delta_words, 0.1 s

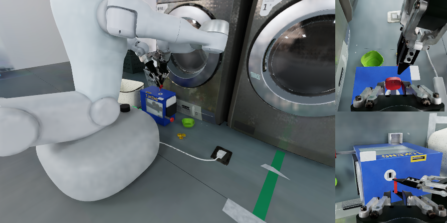R -43 380 1117, -10 91 40, -72 -34 60, 21. L -51 421 1138, 45 81 -37, -63 -1 -78, 29. Camera 728, 0 49 87, 100 0 0

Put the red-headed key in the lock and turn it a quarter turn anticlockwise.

R left 3 down 16 away 6 tipaway 0 open 1 L right 0 tipaway 0 close 29
